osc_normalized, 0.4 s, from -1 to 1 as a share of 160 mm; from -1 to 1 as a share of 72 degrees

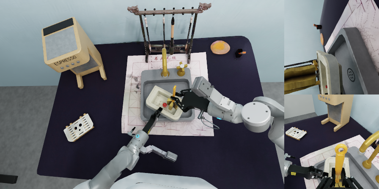R 355 -26 286, 39 80 -46, 90 -43 1, 10. L 333 40 115, 82 -45 -35, -31 17 -94, 23. Camera 156 -4 860, 33 17 -93, 7 -99 -16

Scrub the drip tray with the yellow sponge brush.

[0.012, 0.001, -0.181, 0.003, -0.001, -0.008, 1.00, 0.000, 0.000, 0.000, 0.000, 0.000, 0.000, 1.00]
